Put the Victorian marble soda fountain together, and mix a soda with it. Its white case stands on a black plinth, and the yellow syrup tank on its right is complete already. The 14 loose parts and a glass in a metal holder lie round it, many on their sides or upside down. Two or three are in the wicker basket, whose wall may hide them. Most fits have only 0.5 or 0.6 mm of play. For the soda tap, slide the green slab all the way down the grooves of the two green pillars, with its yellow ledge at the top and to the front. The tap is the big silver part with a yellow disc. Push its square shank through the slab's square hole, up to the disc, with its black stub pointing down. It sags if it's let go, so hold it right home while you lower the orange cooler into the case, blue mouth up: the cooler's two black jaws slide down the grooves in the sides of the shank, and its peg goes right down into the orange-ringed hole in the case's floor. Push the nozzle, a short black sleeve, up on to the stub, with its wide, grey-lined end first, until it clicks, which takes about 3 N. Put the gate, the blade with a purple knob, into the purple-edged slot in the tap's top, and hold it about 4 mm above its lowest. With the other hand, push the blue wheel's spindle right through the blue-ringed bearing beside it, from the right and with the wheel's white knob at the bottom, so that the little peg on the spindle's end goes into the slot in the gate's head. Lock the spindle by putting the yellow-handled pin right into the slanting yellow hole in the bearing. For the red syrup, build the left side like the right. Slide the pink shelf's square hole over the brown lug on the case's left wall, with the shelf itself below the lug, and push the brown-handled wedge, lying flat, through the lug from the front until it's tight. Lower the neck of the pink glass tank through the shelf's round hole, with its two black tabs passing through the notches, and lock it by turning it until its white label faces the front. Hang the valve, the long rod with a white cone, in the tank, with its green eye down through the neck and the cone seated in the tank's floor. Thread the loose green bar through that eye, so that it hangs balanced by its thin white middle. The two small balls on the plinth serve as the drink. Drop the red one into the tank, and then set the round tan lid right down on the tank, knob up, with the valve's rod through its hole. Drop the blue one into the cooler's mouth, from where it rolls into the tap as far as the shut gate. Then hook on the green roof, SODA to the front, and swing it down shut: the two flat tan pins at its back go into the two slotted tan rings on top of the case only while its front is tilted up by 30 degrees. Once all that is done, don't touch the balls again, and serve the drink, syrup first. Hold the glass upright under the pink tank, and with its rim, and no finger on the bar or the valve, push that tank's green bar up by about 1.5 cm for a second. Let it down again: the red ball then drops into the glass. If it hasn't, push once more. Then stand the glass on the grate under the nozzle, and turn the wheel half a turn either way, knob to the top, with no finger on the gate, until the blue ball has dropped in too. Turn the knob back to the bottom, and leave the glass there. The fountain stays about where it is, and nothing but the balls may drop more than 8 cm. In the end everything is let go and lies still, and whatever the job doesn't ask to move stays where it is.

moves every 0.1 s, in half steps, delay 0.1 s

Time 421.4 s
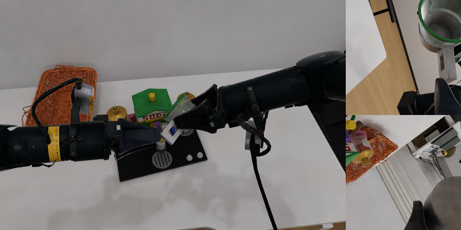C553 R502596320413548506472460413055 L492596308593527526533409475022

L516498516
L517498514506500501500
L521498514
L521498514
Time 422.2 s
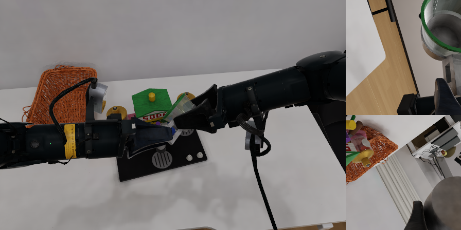C553 R502596320413548506472460413055 L497597309593527525533409475022

L507496511
L505496511
L505494509
L505494509
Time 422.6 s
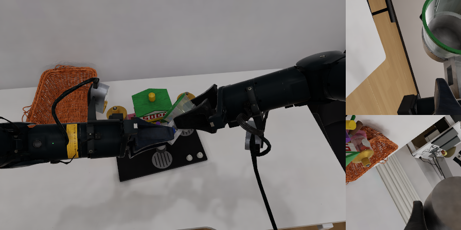C553 R502596320413548506472460413055 L497597309593527525533409475022

L505494509
L503494508
L501496506
hold
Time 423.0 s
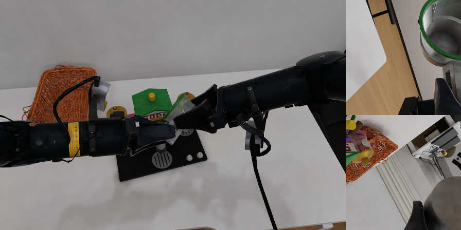C553 R502596320413548506472460413055 L498597310593526526533410473022

hold
hold
L500500500500500500478
L500500500500500500478
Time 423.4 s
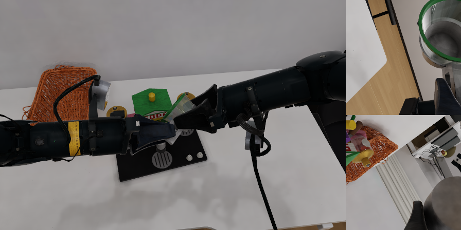C553 R502596320413548506472460413055 L498597311593526526533410473015

L500500500500500500491
L500500500500500502493
L500500500500500502493
L500500500500498500493
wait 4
R500500500500500500514
R500500500500500500512
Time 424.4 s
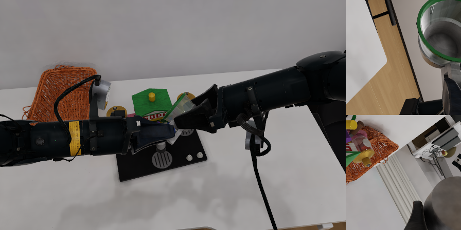C553 R502596321413548507471460413055 L498597311593526527534410473008

R508496499500500500510
R516492500 L500496496
R524486496 L500494496
R529484495 L500494496
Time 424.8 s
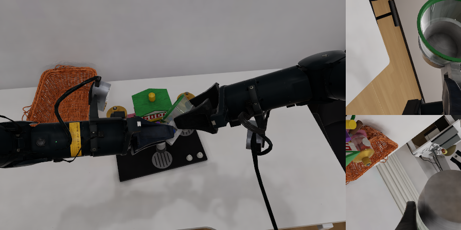C553 R503595321412547507471459414065 L498598311592528528535410474008

R527486495 L502492496
R525490495 L502494496
R521492494 L500494498
R515496495 L500496498
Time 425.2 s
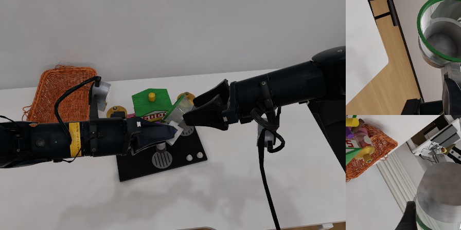C553 R507592321412547507471459414065 L498597311592527527534410474008

R515496495
R517494496
R521494496
R515496495
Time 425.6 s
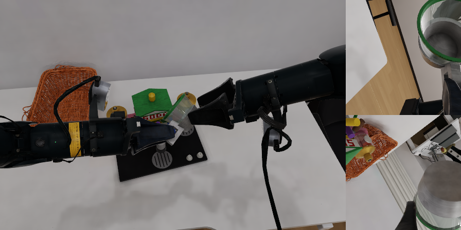C553 R509591320412547507471459414065 L498597311592527527534410473008

R508498497
R506500497
R504500498
R504500498
R504500498
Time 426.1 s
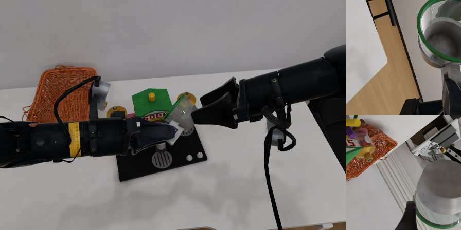C553 R510591320412547506471458414065 L498597311592527527534410473008

hold
hold
hold
hold
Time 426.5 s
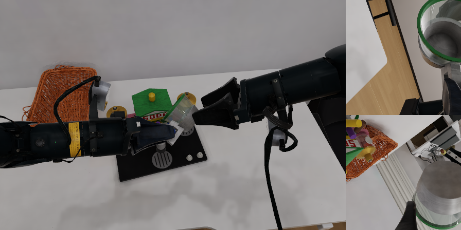C553 R510591320412548506472459413065 L498597311592527527534410473008

hold
L498516498498496502492
L496532496498490504493
L484574484499478514492
L472610477498468522493
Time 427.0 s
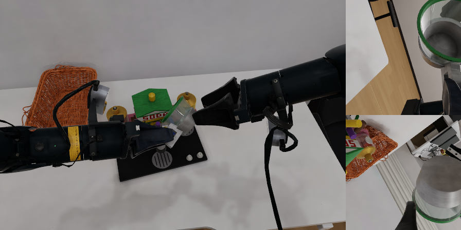C553 R510591320412548506472459413065 L497599309592527530535410475008

L451638471504464539492
L435646469509466551492
L423640482520472564492
L418634494525478573493
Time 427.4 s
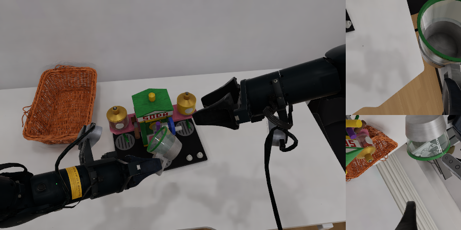C553 R510591320412548506472459413065 L490619304578542546556419480008

L421630522526482577493
L425630545526484579492
L433634563522484579492
L440634574520486574492
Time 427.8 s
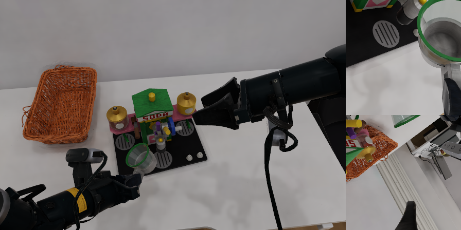C553 R510591320412548506472459413065 L477640307550562561585453478008

L446630575517486566493
L447626567512488560493
L457600546507490545493
L467574529505492533492
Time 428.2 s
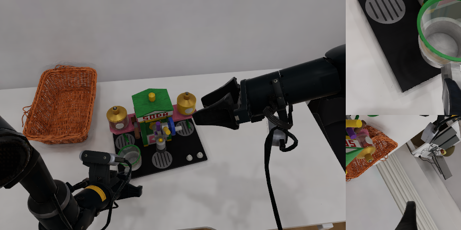C553 R510591320412548506472459413065 L467662319520570569598490482008

L484540514502496518493
L497520506501500508493
L506508503
L508506499
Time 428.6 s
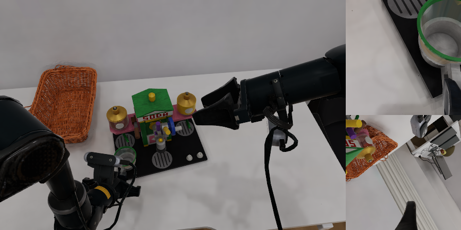C553 R510591320412548506472459413065 L463668321510570570599501485008

L508506499
L506508499
L504506498
L502504498
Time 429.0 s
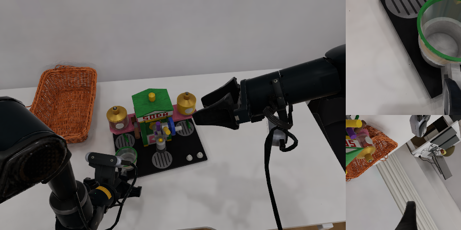C553 R510591320412548506472459413065 L464669321510570570599501485008

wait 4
L500500502
L500502504
L497504512
L494504517
L491504529
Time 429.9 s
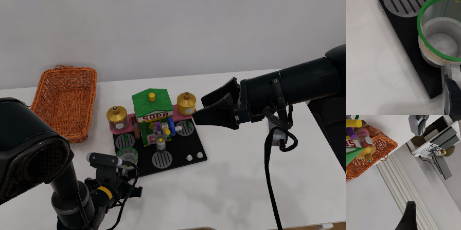C553 R510591320412548506472459413065 L464669322511570570599501484008

L488504535
L486504537
L484506537
L484506537
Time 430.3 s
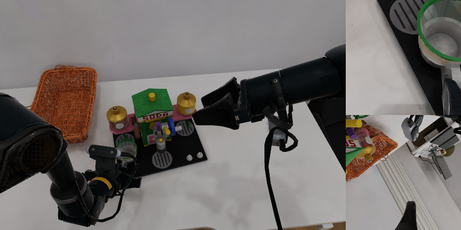C553 R510591320412548506472459413065 L463669328511569572599500485008

L486504539
L486502537
L487502533
L489502525
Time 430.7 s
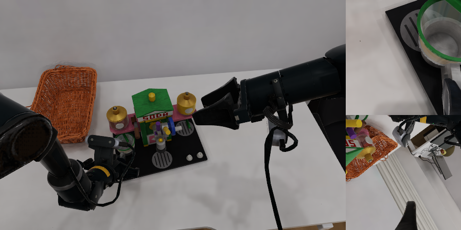C553 R510591320412548506472459413065 L460670335510569571599500486008

L492502521
L492502517
L490502517
L490502515
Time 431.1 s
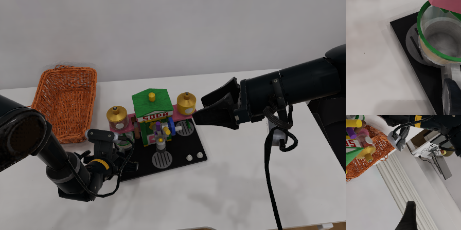C553 R510591320412548506472459413065 L460669339510570571599500485008

L493502511
L493504509
L493504511
L493504507
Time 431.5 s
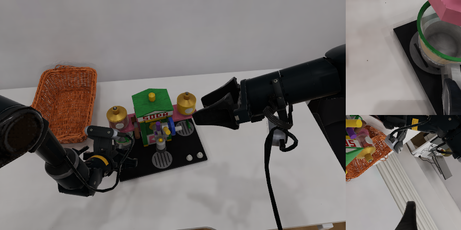C553 R510591320412548506472459413065 L459669341510570571599500485008

L494504501
L494504497
L496504498
L496504498
L496504498
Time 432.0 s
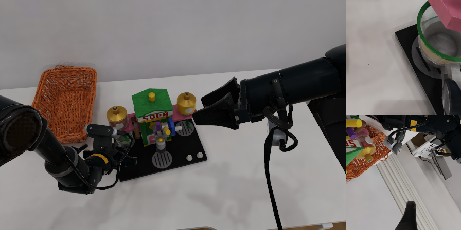C553 R510591320412548506472459413065 L459669342511570571599500485008

L496502500
hold
hold
hold
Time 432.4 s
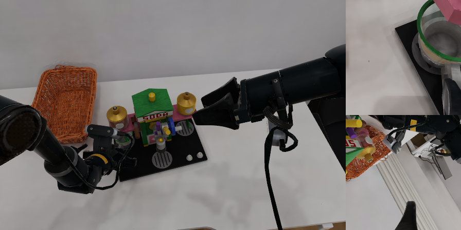C553 R510591320412548506472459413065 L458670342511571570599501484008

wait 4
L500496500
L502494500
L500490500
L500486500
L500482498
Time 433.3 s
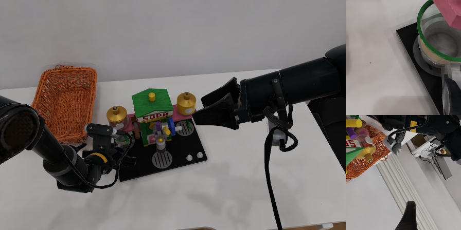C553 R510591320412548506472459413065 L458669342511571570599501485008

L498482496
L497482494
L497482492
L497482494
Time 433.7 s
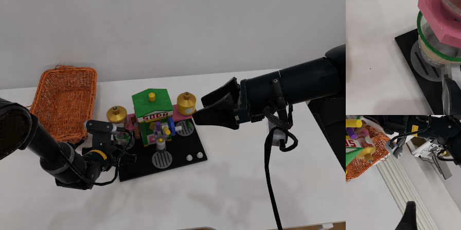C553 R510591320412548506472459413065 L459666343511570570599500484008

L497482494
L497486494
L497490494
L497496494
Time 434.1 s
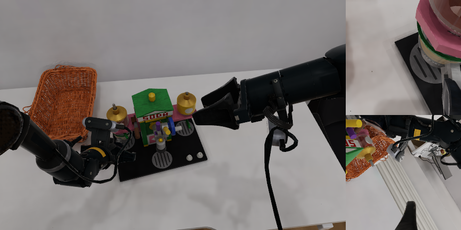C553 R510591320412548506472459413065 L459664343511571570599501483008

L497496494
L496496496
L496496496
L498496498
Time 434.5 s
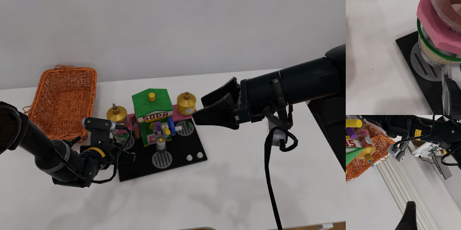C553 R510591320412548506472459413065 L458664342511571570599501484008

hold
hold
hold
hold
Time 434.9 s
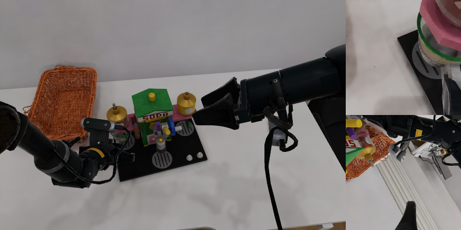C553 R510591320412548506472459413065 L458663342510571569599501485008

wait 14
L500502502
hold
L500508502
L500514502
L500518502
L498522502
L498526500
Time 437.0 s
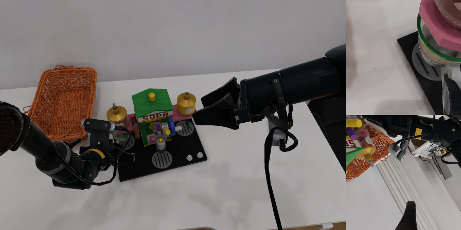C553 R510591320412548506472459413065 L458664342510570571599501484008

L498530498
L498532496
L496534496
L496530496
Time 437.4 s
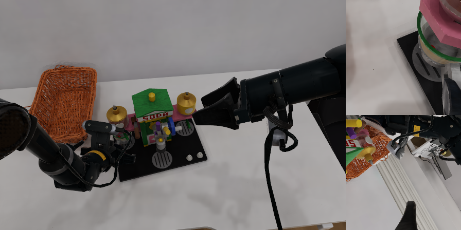C553 R510591320412548506472459413065 L458666342511569571599501484008

L496526496
L496522498
L496518498
L496518498
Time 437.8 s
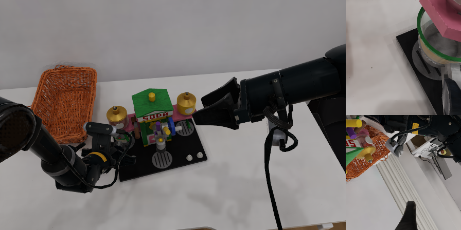C553 R510591320412548506472459413065 L458667342511569571599501484008

L496518496
L496518496
L494516495
L494512495
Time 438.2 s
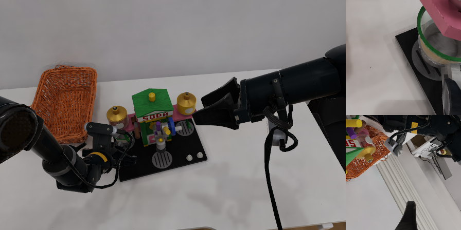C553 R510591320412548506472459413065 L458668343511569571599501484008

L496508496
L496506496
L499506494
L498504496
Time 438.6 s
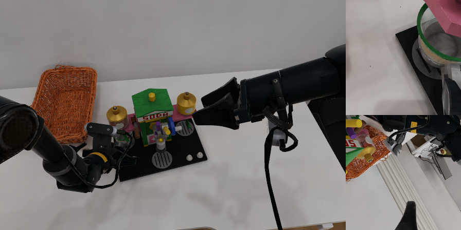C553 R510591320412548506472459413065 L458669342511570571599501484008

L498504496
L498502498
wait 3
R499510514506496499500 L502502496
R497520526514490497500 L503502494502500500492
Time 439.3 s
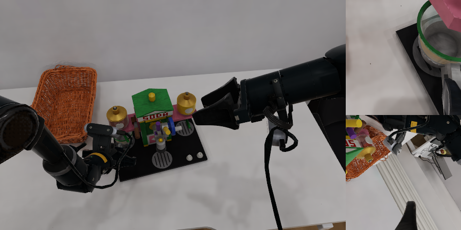C553 R510591320412548506472460413065 L458669342511570570599501484008

R494552556533478495487 L505504488
R492580578545468495487 L510504481502498498492
R493606588557460494478 L513502467
R493618590561456496484 L515500455
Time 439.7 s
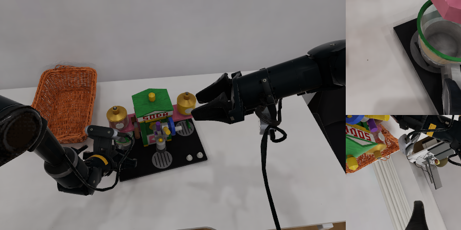C553 R509599329413549504483477404049 L459670340511570570599500484008

R496632582563456496481 L513498449
R498640574562456498488 L513498447
R500644558560458500493 L512498447
R503644549560458500500 L512498447
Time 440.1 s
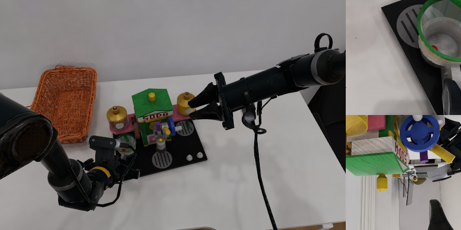C553 R509621342414550498509511401027 L462670333511570570599500484008

R503614532546468501500 L515496451
R504584521534476501500 L519496456
R501546510518488502500 L531496471
R500520504510494501500 L542496482
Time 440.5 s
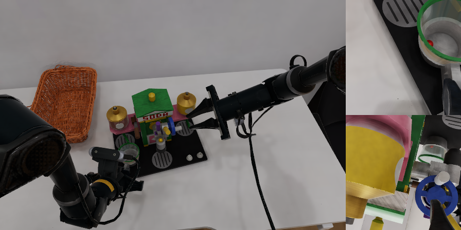C553 R510639347414551495526535410026 L465670325511570570599500484008

R500508500 L549496491
R500506500 L555498496
R500506500 L545500497
R500506500 L533502495
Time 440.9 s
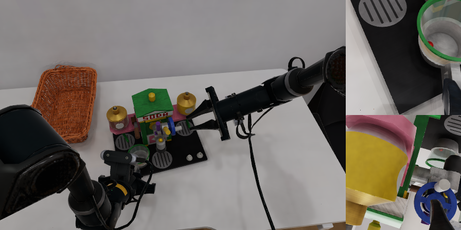C553 R510641347414551495527538411026 L473669324511569571599499485008

R500504500 L515502495
L506502497
hold
hold
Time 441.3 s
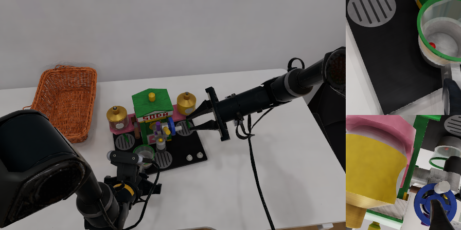C553 R510641347414551495527537411026 L476669324511570571599500486008

hold
hold
hold
hold
